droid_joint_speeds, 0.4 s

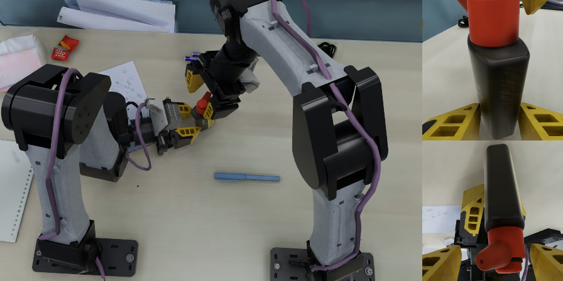R joints 26 121 99 -73 -34 83, 305 20 109, -32 46 -82, -85 -53 4, 57. L joints -9 127 22 83 61 19, 287 37 31, 30 -94 -18, -95 -31 1, 30. Camera 14 -15 796, 29 2 -96, 5 -100 0

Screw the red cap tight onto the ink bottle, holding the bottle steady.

[0.23, -0.12, 0.11, -0.07, 0.64, 0.27, 0.38, 0.00, 0.00, 0.00, 0.00, 0.00, 0.00, 0.76]
